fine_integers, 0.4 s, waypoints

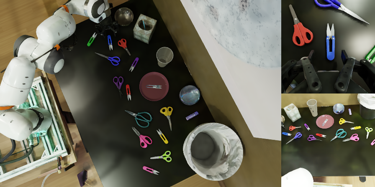R 570 358 37, -9 -42 -90, -98 21 -1, 67. Camera 559 -240 1414, 4 12 -99, 93 -37 -1
56952,35800,3651,17379,-21617,3963,6743

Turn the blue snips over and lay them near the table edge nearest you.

56765,36549,284,17477,-21551,3860,6683
